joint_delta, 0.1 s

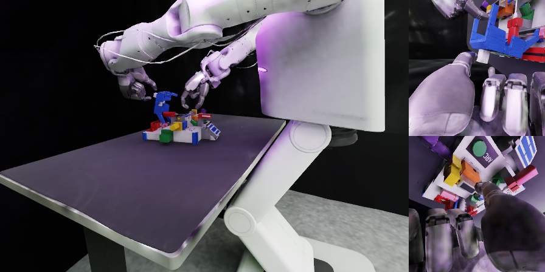R joints 103 -30 -31 94 -81 4 -27, 483 -40 122, 2 10 -99, -98 -22 -4, 32, tips -40 -74 200, -37 -113 198, -18 -75 99, 1 -78 90, 19 -87 80. L joints 89 -8 -7 8 -23 58 -21, 604 86 186, -38 -82 -43, 60 14 -79, 35, tips -46 74 198, -44 119 199, -17 75 101, 3 76 93, 21 82 84. Camera -30 775 243, 47 -85 -26, -88 -48 0

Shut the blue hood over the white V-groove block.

R500500500500500500500502t500500500i500500500 L491497594515419493484501t500501500r500500500
